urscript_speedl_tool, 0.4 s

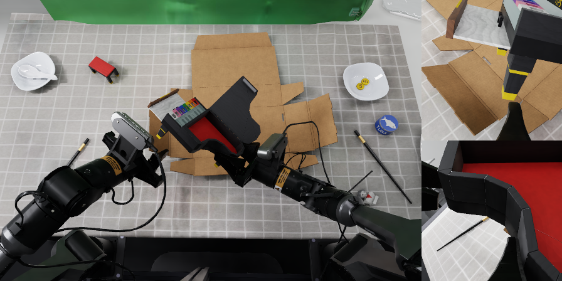R 26 687 220, -85 18 50, 51 56 65, 55. L -127 630 211, 44 71 56, 76 4 -65, 39. Camera 856, -2 94 34, 100 2 0

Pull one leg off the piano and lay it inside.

speedl(in_tool([-0.027, 0.003, -0.012, 0.06, -0.15, 0.23]), a=5) # right
rq_move(152) # right
speedl(in_tool([-0.003, -0.006, 0.009, 0.01, 0.02, 0.13]), a=5) # left
rq_move(153) # left
